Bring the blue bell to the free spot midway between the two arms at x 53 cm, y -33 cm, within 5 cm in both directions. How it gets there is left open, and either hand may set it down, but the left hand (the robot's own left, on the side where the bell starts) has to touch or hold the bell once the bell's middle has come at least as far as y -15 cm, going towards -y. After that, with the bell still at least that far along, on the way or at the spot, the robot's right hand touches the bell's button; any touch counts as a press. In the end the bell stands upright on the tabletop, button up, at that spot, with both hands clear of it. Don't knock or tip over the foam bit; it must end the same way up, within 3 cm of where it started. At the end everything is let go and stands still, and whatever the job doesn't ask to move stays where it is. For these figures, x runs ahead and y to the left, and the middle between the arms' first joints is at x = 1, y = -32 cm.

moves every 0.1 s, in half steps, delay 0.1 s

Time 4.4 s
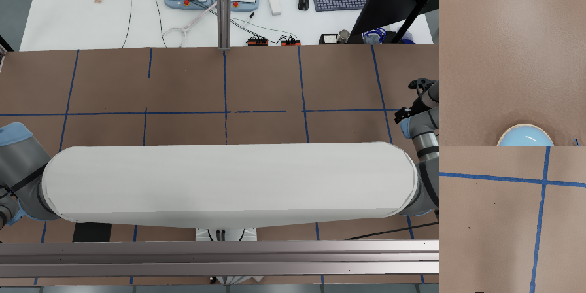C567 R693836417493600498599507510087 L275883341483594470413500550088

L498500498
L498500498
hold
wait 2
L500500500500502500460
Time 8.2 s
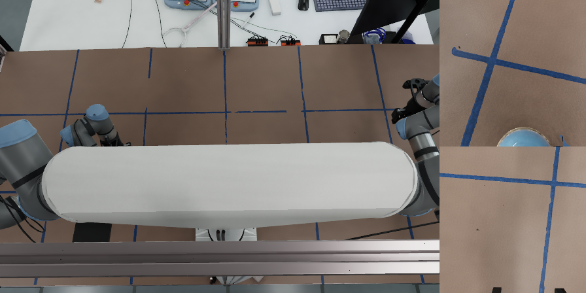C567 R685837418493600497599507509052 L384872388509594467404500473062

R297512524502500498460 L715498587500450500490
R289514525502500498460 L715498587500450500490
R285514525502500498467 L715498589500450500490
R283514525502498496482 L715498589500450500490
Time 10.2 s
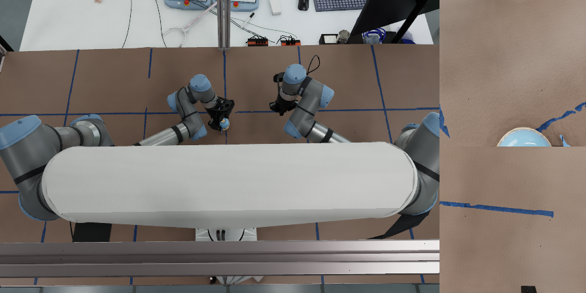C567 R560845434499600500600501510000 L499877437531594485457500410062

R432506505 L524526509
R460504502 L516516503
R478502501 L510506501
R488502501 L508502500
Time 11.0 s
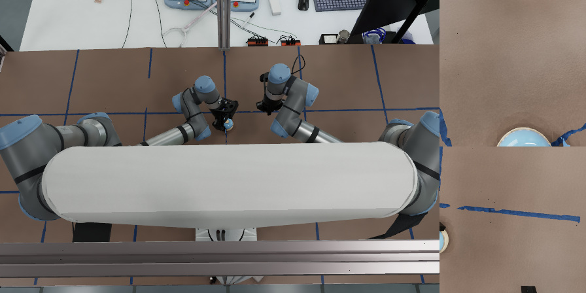C567 R549846435499600500600501510000 L503881438531594485457500410062

hold
hold
hold
hold
hold
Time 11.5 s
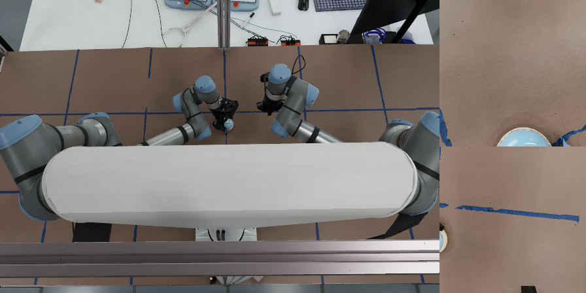C567 R549846435500600500600500510000 L503881438531594485457500410062

R498496502
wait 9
L500504500
L500508500
L500510500
L502510500
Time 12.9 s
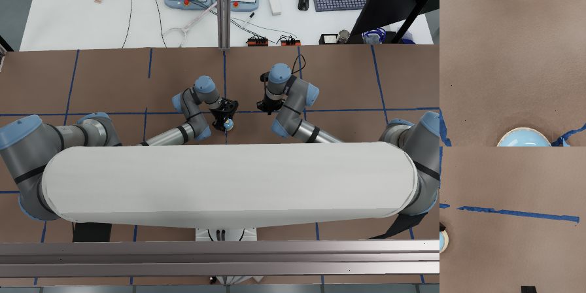C567 R549846435499600500600501510000 L502881438531594485457500410062

L502508500500500500526
L504504498500500500526
L504502498500500500526
L504502498500500500526
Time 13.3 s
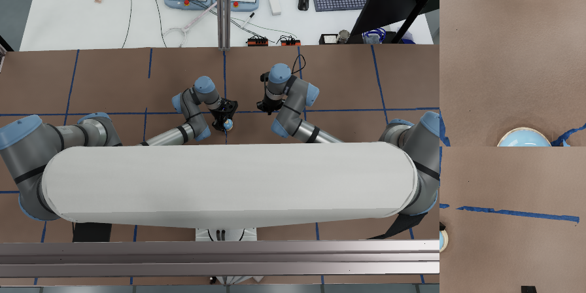C567 R549846435499600500600501510000 L502882438531594485457500410063

L496490502500500500524
L486480507500500500509
R486506501 L455452514
R472510501 L421430522
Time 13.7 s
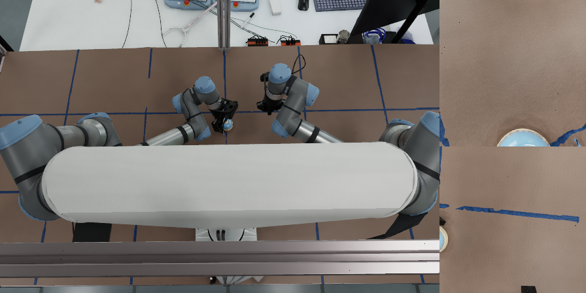C567 R549846435499600500600501510000 L502881438531594485457500410088

R430522506 L379408514
R392532507 L346396502
R356542511 L325392489
R332550512 L313392479
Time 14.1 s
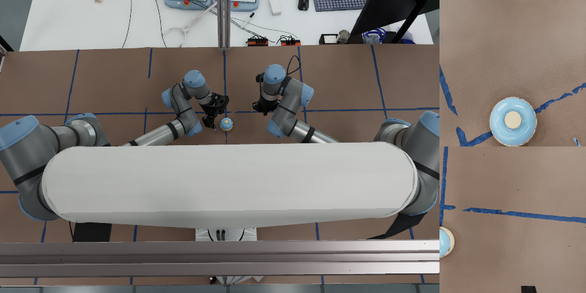C567 R543848436499600500600501510000 L489872440531594485457500410088

R316554513 L327402475
R308558514 L343412476
R318566513 L377432480
R332574512 L407448485
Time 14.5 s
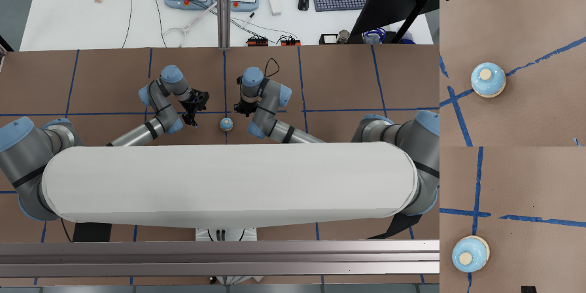C567 R522855438500600500600500510000 L469860437531594485457500410088

R370580509 L439466491
R406584505 L464480494
R440572503 L482488497
R464558500 L490494499
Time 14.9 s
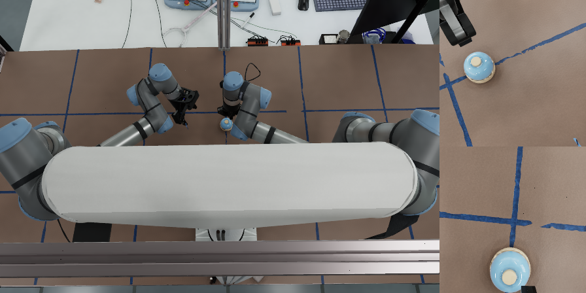C567 R506865439500600500600500510000 L460855436531594485457500410088

R480538499 L496496500
R488522499 L498496502
R492510498 L498498502
R494504498
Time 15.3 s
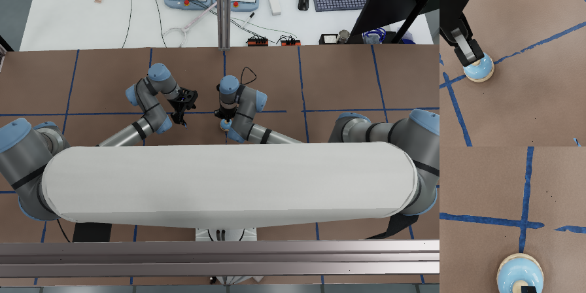C567 R503870439500600500600500510000 L459855436531594485457500410088

R496500500
hold
hold
hold
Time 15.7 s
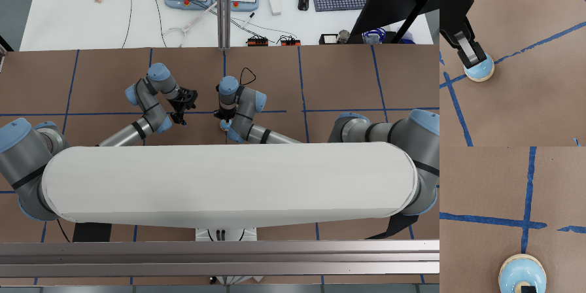C567 R502871439499600500600501510000 L459855436531594485457500410088

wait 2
R500500500
R500502500
R500504500
R500506500
R500508500
R500510500
R502512500
R500512498
R500512498
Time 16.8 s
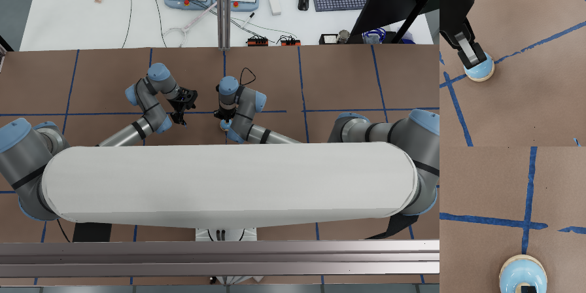C567 R502871439499600500600501510000 L459855436531594485457500410088

R500512498
R502512500
R502512500
R502512500
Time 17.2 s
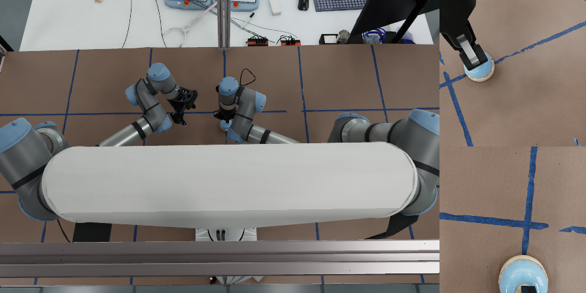C567 R502872439499600500600501510000 L459855436531594485457500410088

R500500500
R500500500
hold
hold
hold
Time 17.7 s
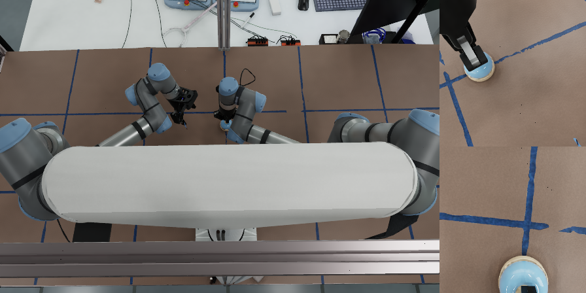C567 R502873439499600500600501510000 L459855436531594485457500410088

hold
R500486500
R500472500
R508430500500500500540
R516394499500500500540
R546368496500500500540
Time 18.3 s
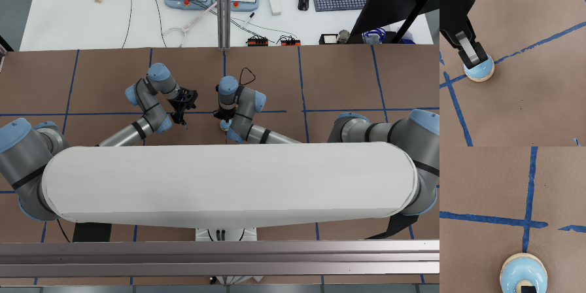C567 R502869439499600500600501510000 L459855436531594485457500410088

R578358492500500500540
R596372489500500500540
R603390487500500500540
R589418487500500500540
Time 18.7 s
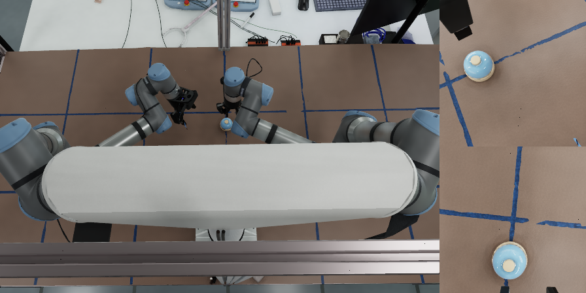C567 R509853438499600500599501510040 L459855436531594485457500410088

R574442490500500500540
R550464493500500500533
R530480496500500500518
R518490499500500500508
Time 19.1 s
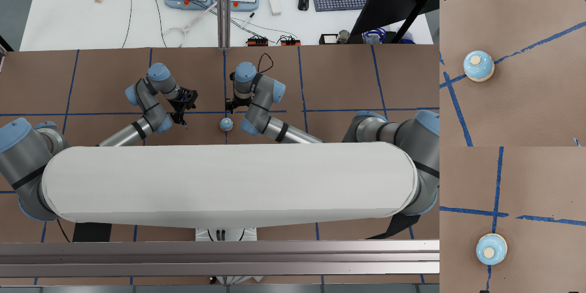C567 R518845437499600500599501510080 L459855436531594485457500410088

R510496501500500500507
R506498502
R506500502
R504500502
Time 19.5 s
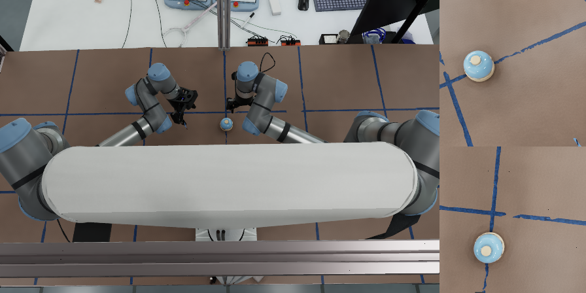C567 R519844436499600500599501510087 L459855436531594485457500410088

hold
hold
hold
hold
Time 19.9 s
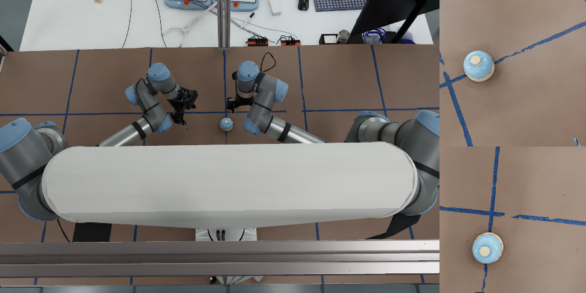C567 R520844437499600500599501510087 L459855436531594485457500410088

hold
hold
hold
hold
